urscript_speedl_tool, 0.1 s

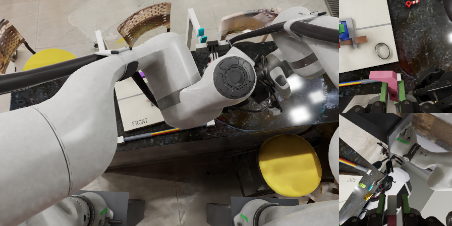R 143 700 248, -78 38 -50, -2 -81 -58, 21. L 116 656 295, 5 93 36, 99 -10 12, 12. Camera 917, -1 95 32, 100 1 0

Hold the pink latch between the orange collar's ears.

speedl(in_tool([0.000, 0.000, 0.000, 0.00, 0.00, 0.00]), a=5) # right
rq_move(192) # right
speedl(in_tool([0.000, 0.000, 0.000, 0.00, 0.00, 0.00]), a=5) # left
rq_move(255) # left
